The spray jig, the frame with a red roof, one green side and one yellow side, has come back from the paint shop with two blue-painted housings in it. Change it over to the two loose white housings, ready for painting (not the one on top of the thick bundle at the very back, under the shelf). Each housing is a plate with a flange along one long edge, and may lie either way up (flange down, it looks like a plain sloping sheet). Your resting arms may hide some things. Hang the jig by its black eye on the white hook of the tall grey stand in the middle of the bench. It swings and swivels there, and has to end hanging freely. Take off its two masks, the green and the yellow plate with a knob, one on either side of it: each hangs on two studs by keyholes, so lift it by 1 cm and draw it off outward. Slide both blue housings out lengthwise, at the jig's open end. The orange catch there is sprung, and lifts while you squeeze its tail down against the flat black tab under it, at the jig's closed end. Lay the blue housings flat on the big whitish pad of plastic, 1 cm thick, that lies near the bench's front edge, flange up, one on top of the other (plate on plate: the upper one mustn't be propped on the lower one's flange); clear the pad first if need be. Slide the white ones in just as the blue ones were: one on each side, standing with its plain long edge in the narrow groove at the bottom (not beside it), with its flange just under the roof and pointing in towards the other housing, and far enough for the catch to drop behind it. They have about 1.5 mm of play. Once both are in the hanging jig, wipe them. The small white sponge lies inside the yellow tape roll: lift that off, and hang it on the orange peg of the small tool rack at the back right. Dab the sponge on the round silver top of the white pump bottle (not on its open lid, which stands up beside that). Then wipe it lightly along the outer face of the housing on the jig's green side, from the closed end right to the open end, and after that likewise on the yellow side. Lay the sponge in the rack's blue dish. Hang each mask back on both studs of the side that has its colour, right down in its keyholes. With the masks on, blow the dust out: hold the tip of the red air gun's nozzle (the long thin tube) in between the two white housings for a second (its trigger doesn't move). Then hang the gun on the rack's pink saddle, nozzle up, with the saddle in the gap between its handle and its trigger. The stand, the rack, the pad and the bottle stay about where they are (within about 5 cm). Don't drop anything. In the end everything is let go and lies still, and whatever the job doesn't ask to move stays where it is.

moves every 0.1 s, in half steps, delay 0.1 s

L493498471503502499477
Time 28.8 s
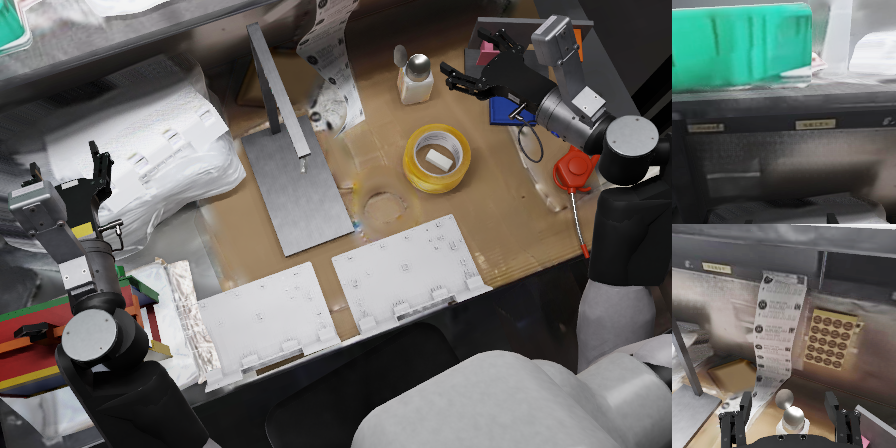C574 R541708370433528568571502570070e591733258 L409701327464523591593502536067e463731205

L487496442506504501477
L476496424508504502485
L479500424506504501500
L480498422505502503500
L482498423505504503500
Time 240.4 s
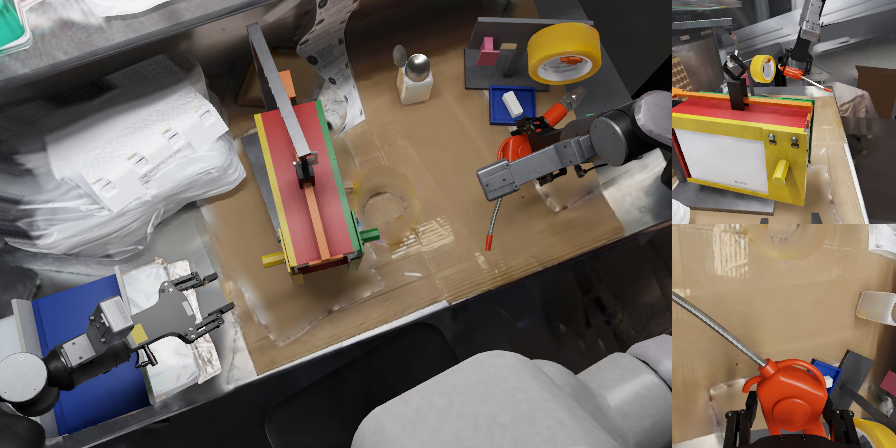C574 R565733342483594530466466588060e644669279 L457732289580535549550506414041e410664190

R453474515509506505490
R456476521509504505490
R446472531507508508490
R439466539509508508490
R459474527509504505490
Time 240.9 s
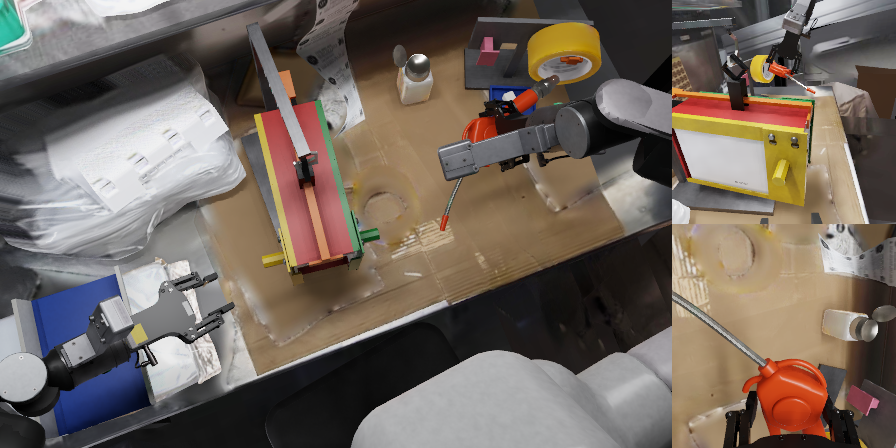C574 R551727347479591536476459588060e639663291 L457732289580535549550506414041e410664190

R463476532509504505490
R455472546508508507490
R448468555509508508490
R465476538509504505490
R470480541507502504490
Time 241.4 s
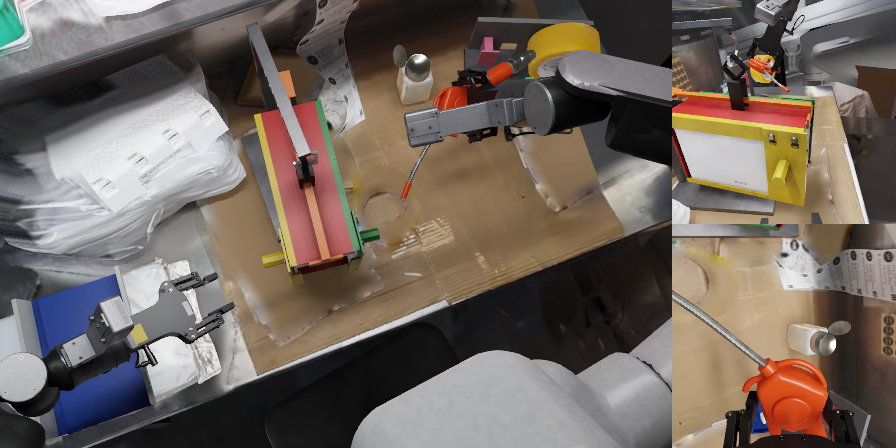C574 R542722356477588542483454587060e631656301 L457732289580535549550506414041e410664190

R465476554508504507490
R460470567511506509490
R472480542508504507490
R475484543505502507490
R472482558506500510490
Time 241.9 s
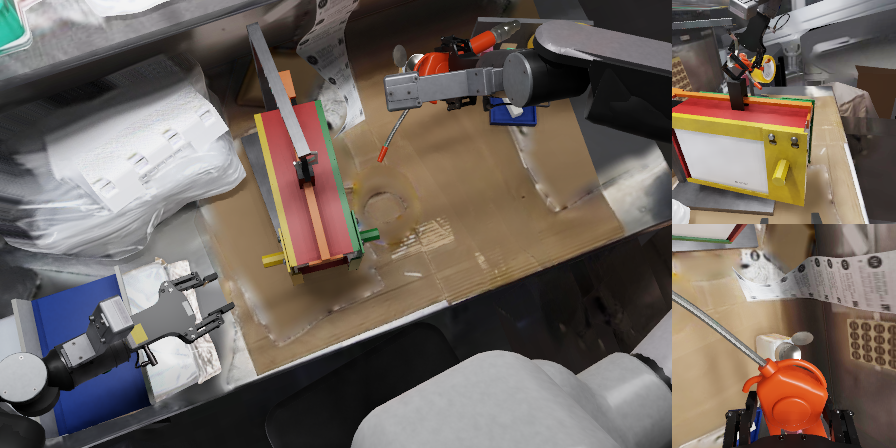C574 R535718367474584547489449585060e625653307 L457732289580535549550506414041e410664190

R468476572510502510490
R479484545508502507490
R479490545507500508490
R471492559506498513490
R470490573508498514490
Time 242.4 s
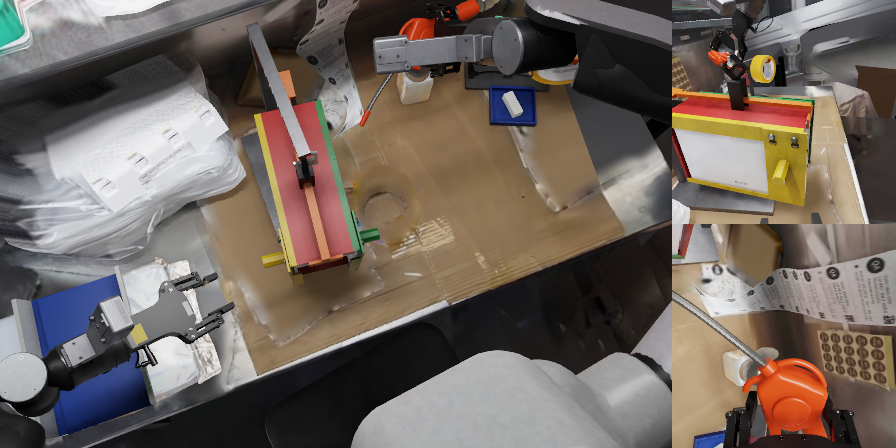C574 R529716382467579552494443582060e621653310 L457732289580535549550506414041e410664190

R481492546507498508490
R475506541506496513490
R459516548510492519490
R459528555510492519490
R455538534507490520490e471504518
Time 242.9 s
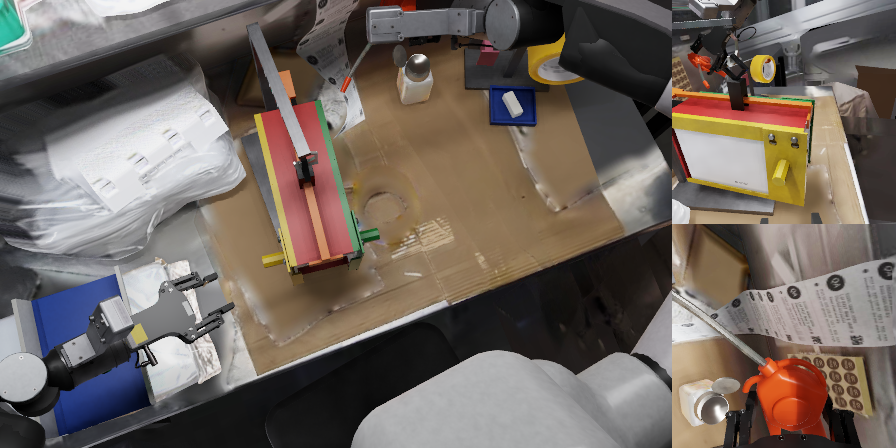C574 R519719396452568555499437577060e616655314 L457732289580535549550506414041e410664190

R451546521504488521490e469502519
R455548514505488516490
R471530511505492512490
R475530500502494508490
R472524500501494510490e477498512
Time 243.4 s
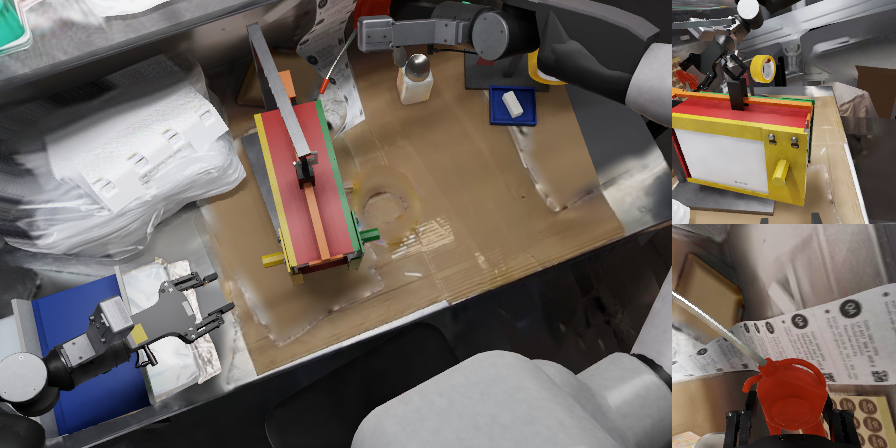C574 R510729398440560553501435576060e610657318 L457732289580535549550506414041e410664190

R471524498501494510490e472494512
R480516503503494506490
R481506501503496506490
R484508500502498505490
R485508498500496504490
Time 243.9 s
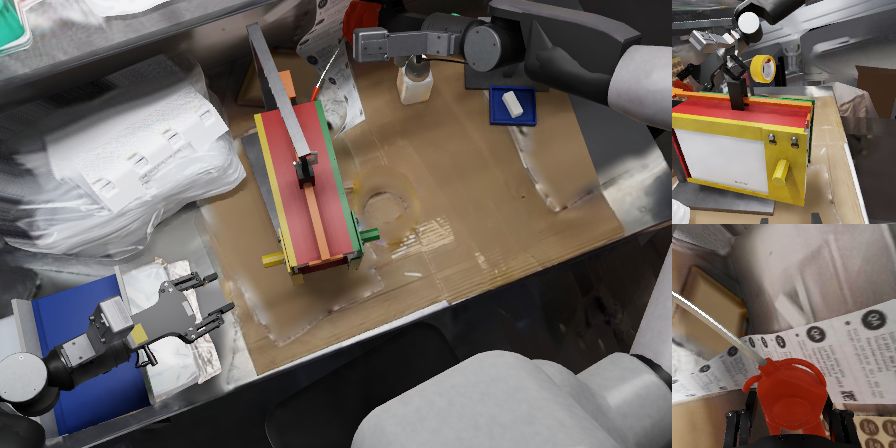C574 R506734397435557551502434575060e606659320 L457732289580535549550506414041e410664190

R486504501502496505490
R486502501
R487504499502498504490
R488500500
R493498501
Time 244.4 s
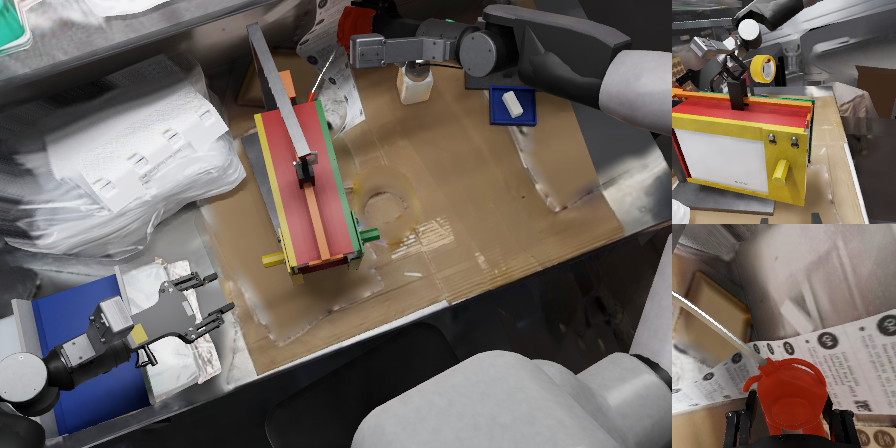C574 R505736397433555550502434575060e605661320 L457732289580535549550506414041e410664190

R493492501
R495492502
R494490503
R495492502
R495492502
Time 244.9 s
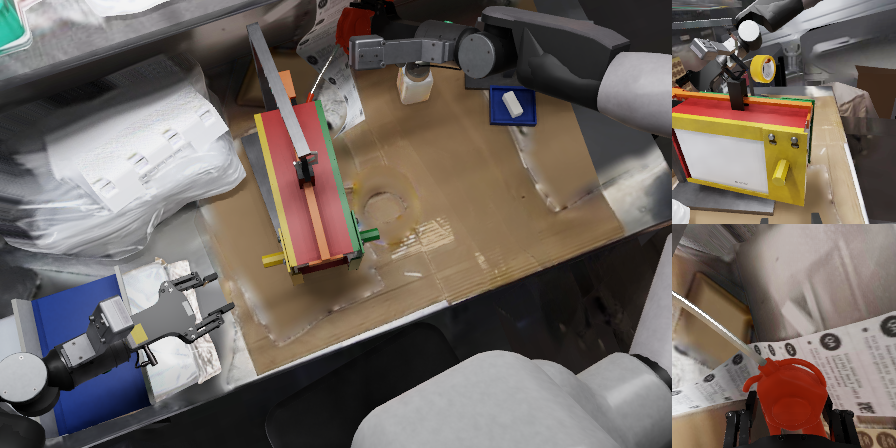C574 R504736397433555550502434575060e605662320 L457732289580535549550506414041e410664190

R496492502
R496492502
R495492502
R495492502
R495492502
R495492502
R496490502
R487492486500496504490
R477494468499494506490
R472498456499496506490
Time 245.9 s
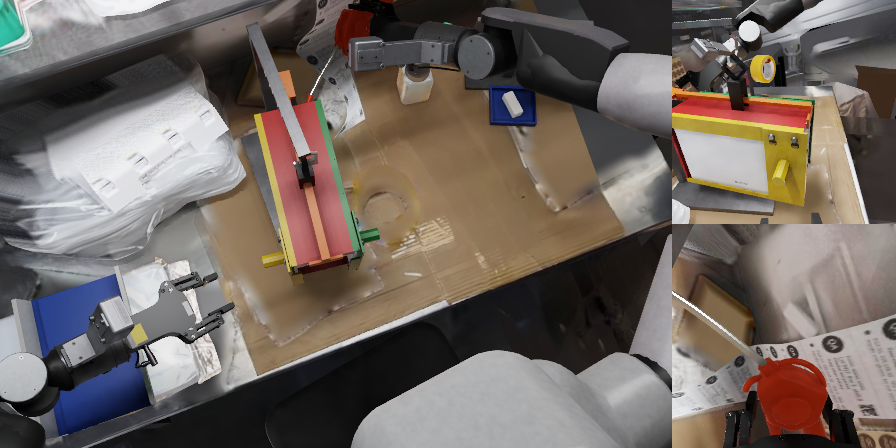C574 R502737394431554549502435576060e605662320 L457732289580535549550506414041e410664190

R472500452e497486501
R474504448e496486502
R472500447
R469496450
R471500449
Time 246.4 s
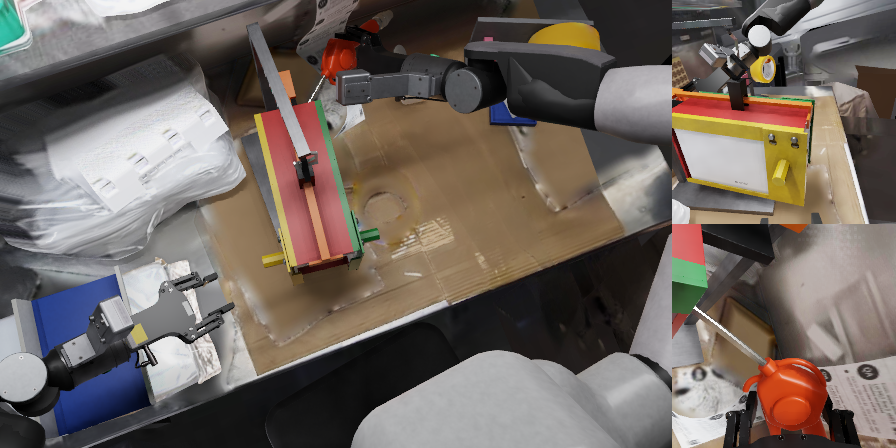C574 R497739382431554549503435576060e605661320 L457732289580535549550506414041e410664190

R479498468
R487496486
R495490502
R495490502
R495490502
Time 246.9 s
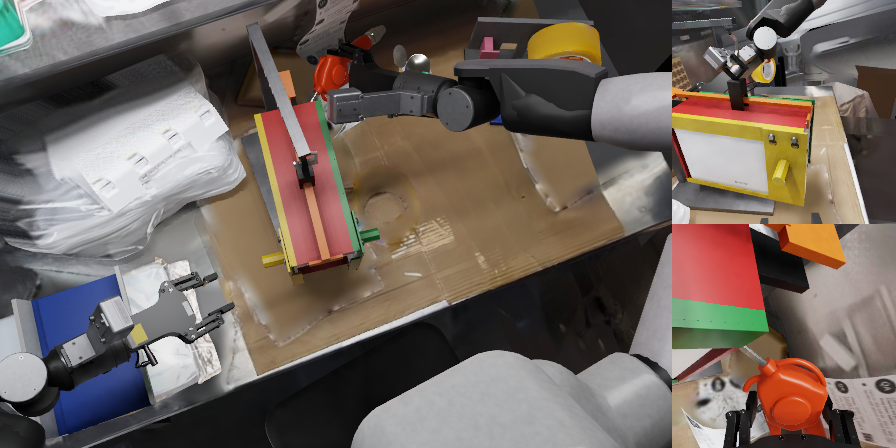C574 R495740378431554548502435576060e605662320 L457732289580535549550506414041e410664190

R495490502
R495492502
R495492502
R497494501
R497494501
R509488528
R520484553
R528478569
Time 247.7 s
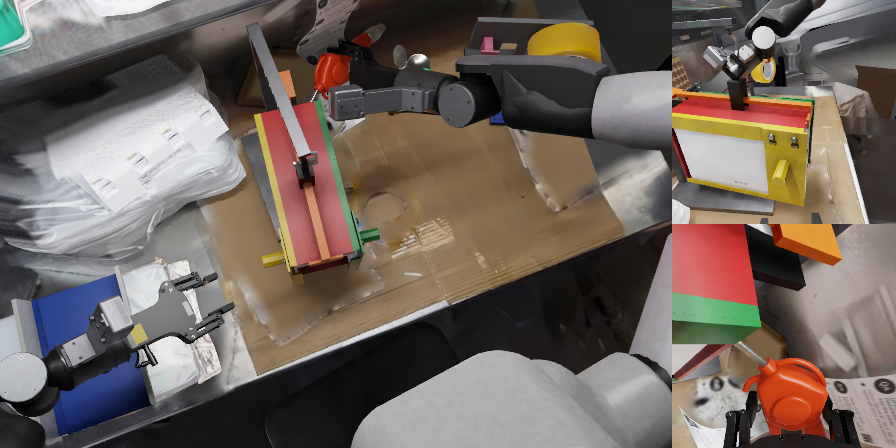C574 R497739382430554547502436577060e605662320 L457732289580535549550506414041e410664190

R517480547
R511482538
R509484533
R510482535
R507484529
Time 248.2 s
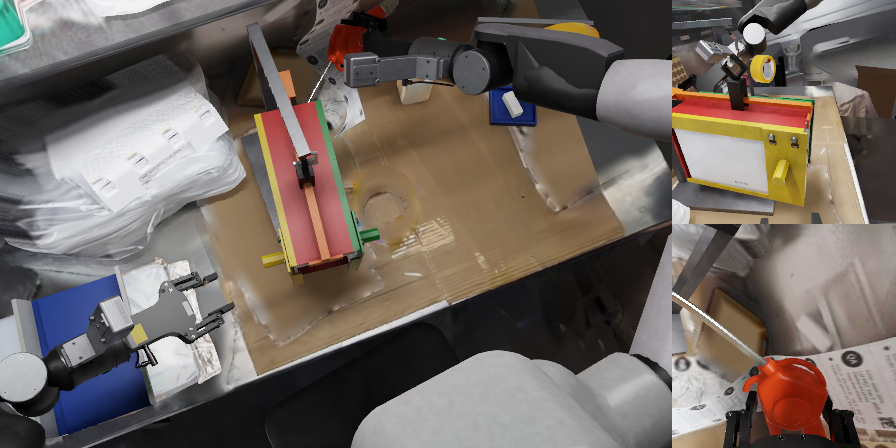C574 R502738392431554548502436576060e605662320 L457732289580535549550506414041e410664190

R503484523
R502488517
R502492513
R501492514
R501492514
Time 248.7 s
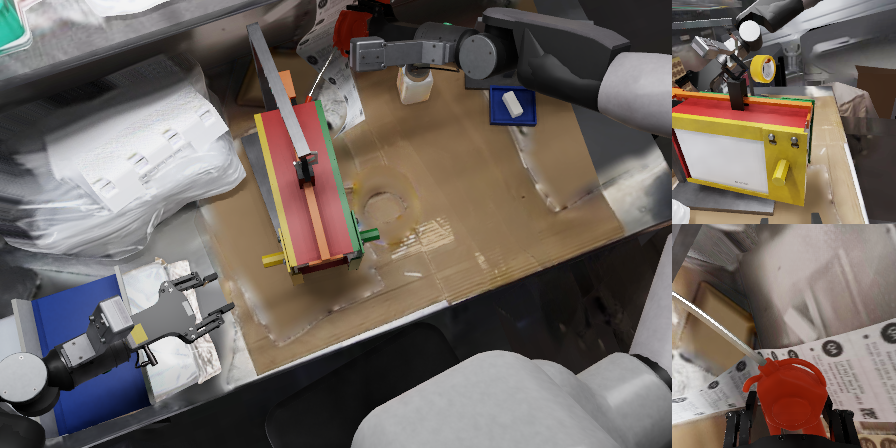C574 R503736397431554548503435576060e605662320 L457732289580535549550506414041e410664190

R502492513
R501494507
R498494503
R496494502
R495494502
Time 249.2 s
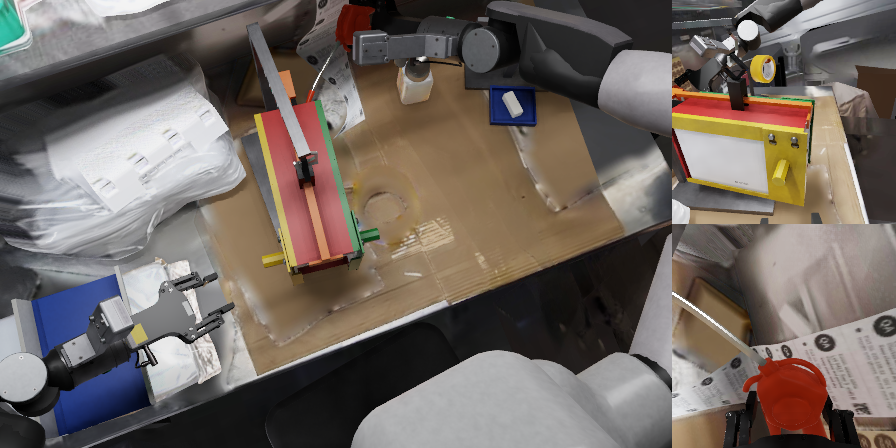C574 R504735398431553548503435576060e605662320 L457732289580535549550506414041e410664190

R496494500
R496496500
R496496500
R496496500
R496496500
R496496500
R497496501
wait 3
R530466508500512509490
R562434517498524515490
R581414519498530520490
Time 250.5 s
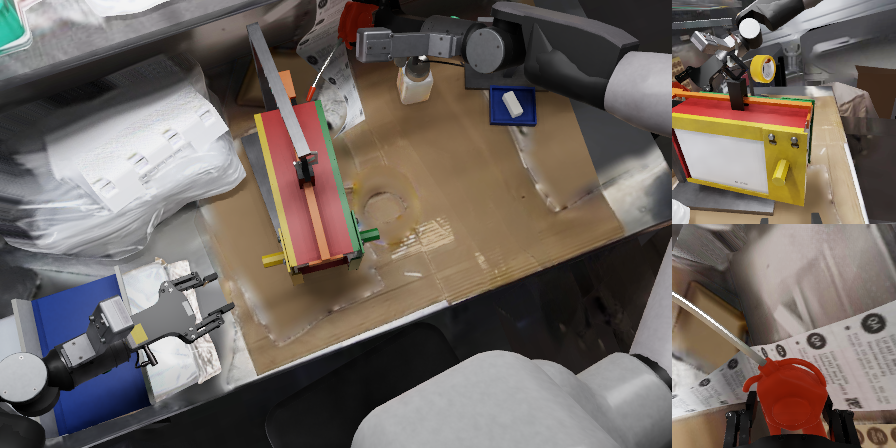C574 R511728400432549555515436576060e612661316 L457732289580535549550506414041e410664190

R580408509497528521490e572468454
R578412492497524521490e575470446
R579410483498522520490
R575414465496520523490
R572418454497518526490
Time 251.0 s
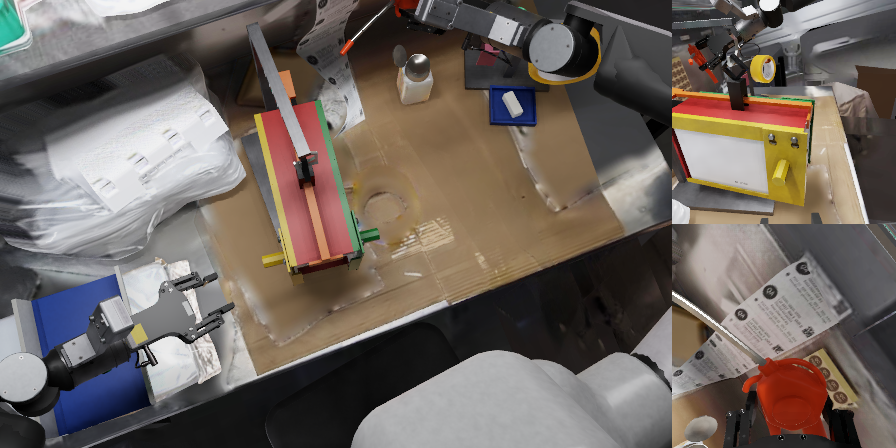C574 R529710396436541565538443573060e629659302 L457732289580535549550506414041e410664190

R568426442496514528490
R566432432494512527490
R556450433493510524490
R545462441493510524490
R541472440493508521490
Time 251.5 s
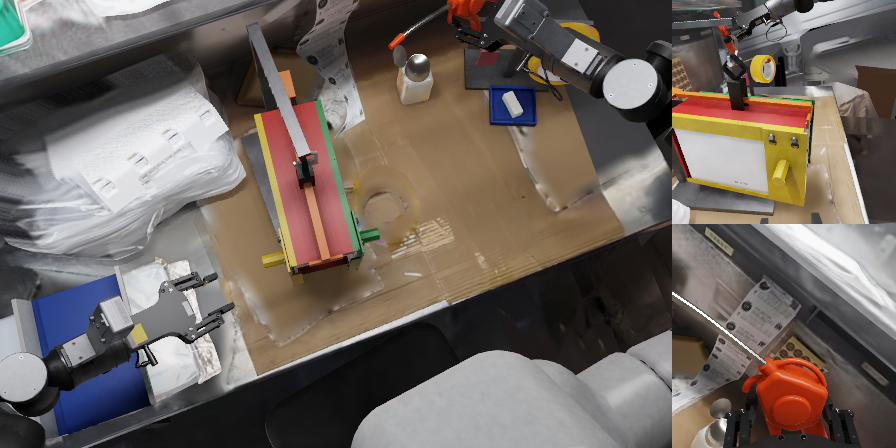C574 R543696381436531570556457571060e644669279 L457732289580535549550506414041e410664190

R525482464495504513490e514538443
R523492463495508518490e509540440
R528496447492510526490
R525502452491508520490
R523518463490512522490
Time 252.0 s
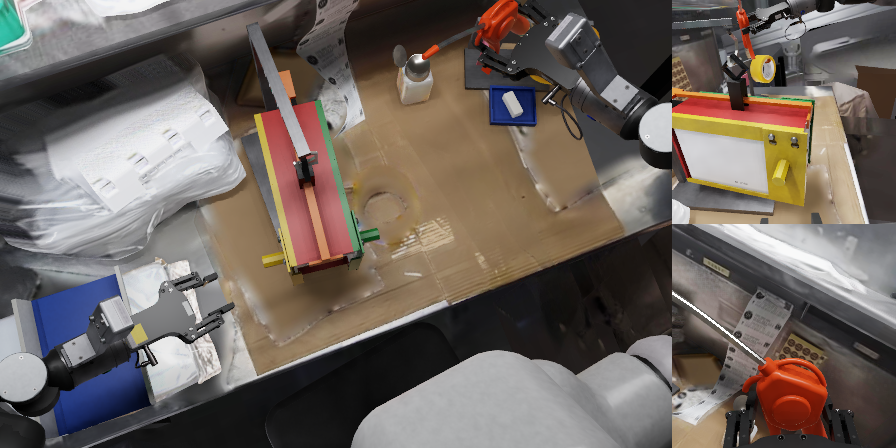C574 R550694370436525572567471569060e647677262 L457732289580535549550506414041e410664190

R522530462487516527490
R521548468485520531490
R515550481488522530490
R511550493488524525490
R508544502491524525490e489534496
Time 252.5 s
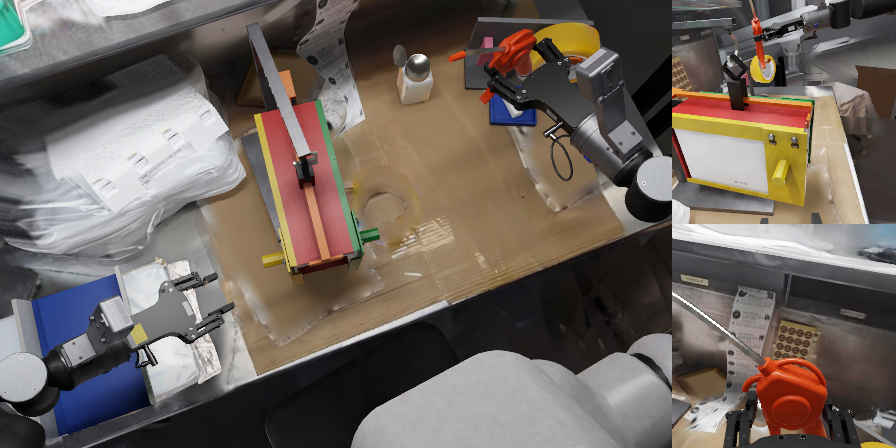C574 R556704365446517582583495556060e646683253 L457732289580535549550506414041e410664190

R506534510492526526490e487540506
R509532517493528524490
R508524518494528522490
R509522521494528522490
R507512525497530521490
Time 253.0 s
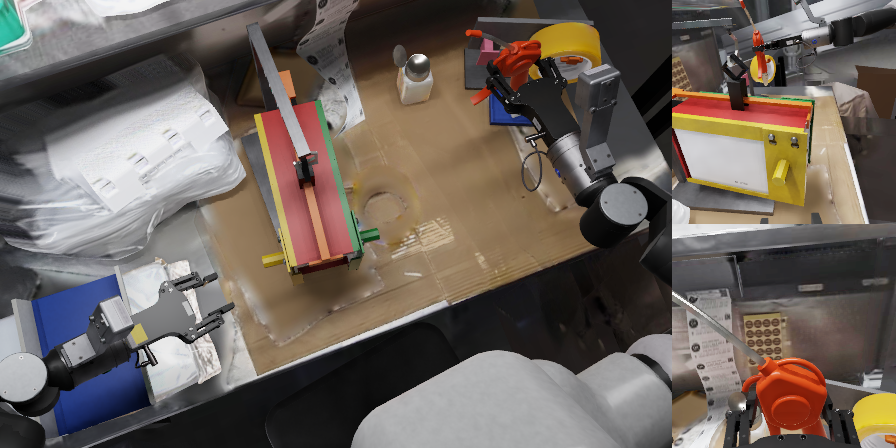C574 R560712369466513593593515532060e643691255 L457732289580535549550506414041e410664190

R509510526500530521490
R500500516501516514490
R501500514500514512490
R509502517499520513490
R505502516499518513490e467550506
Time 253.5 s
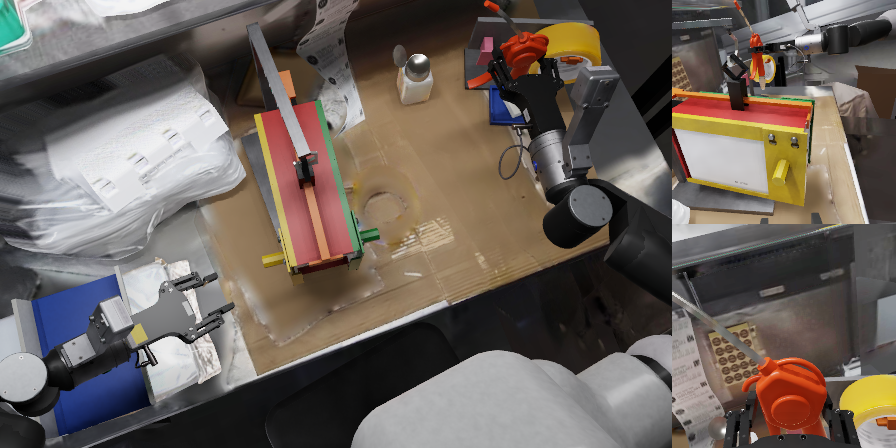C574 R563714374484511598595527512060e638701260 L457732289580535549550506414041e410664190

R499496511501510507490
R500498509501508507490
R504500509501510507490
R506500510500512509490
R503500511501512510490
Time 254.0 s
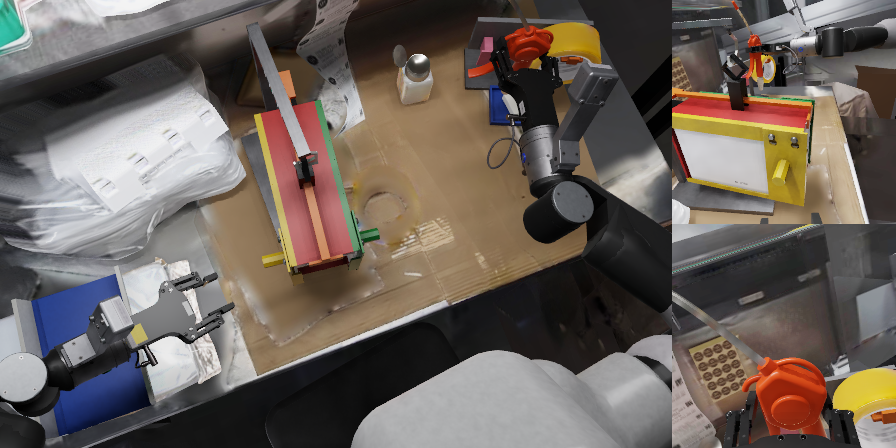C574 R565714377494511599594533502060e632708261 L457732288580535549550506414041e410664190

R503498511502512508490
R499500506500508504490
R496496502
R495498502
R496500500
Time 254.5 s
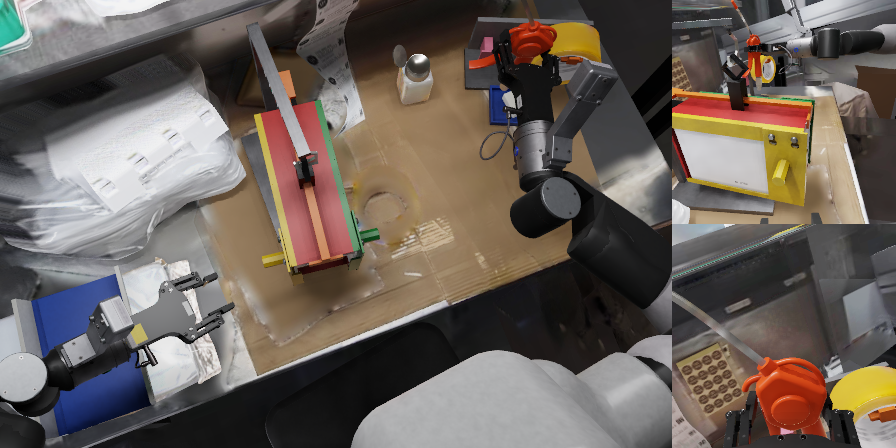C574 R566714378500510600593536497060e629711263 L457732288580535549550506414041e410664190

R496500500
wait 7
R501498514497496501490
R502498529496494500490
R508492539
R506492542
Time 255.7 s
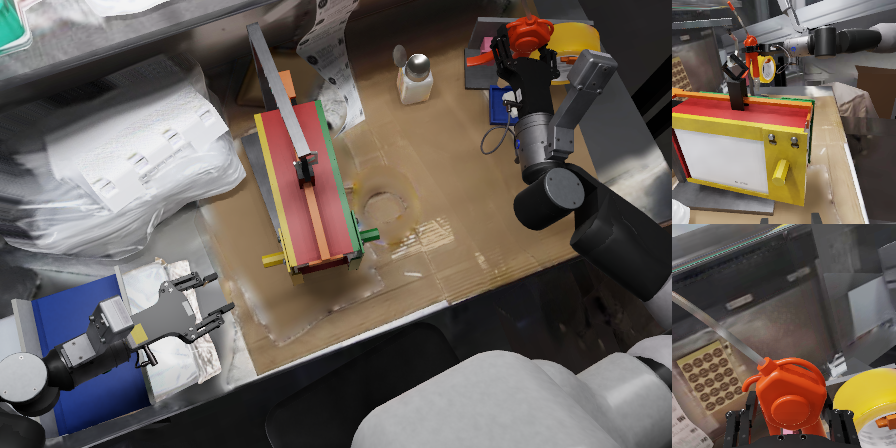C574 R566715383497513599593536498060e628711266 L457732288580535549550506414041e410664190

R503494543
R501496542
R494506527
R488514514
R481524505
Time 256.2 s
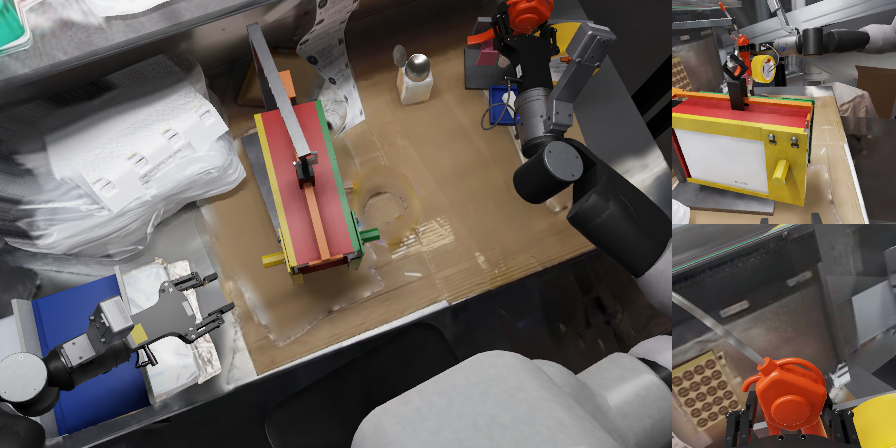C574 R565716390497512599593536498060e626713270 L457732289580535549550506414041e410664190

R477530503
R479532500e476522493
R484532500e480520491
R493520501
R497518501
